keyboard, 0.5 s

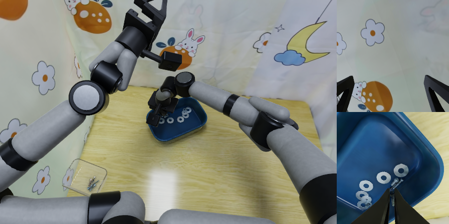R -20 732 456, -1 100 1, -93 -1 38, 6. L -27 283 449, 46 -8 88, -32 91 25, 89. Camera 830, 0 84 54, 100 0 0

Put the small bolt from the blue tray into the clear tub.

R> a49 s50 i2 q1 j3 x6 L> x1
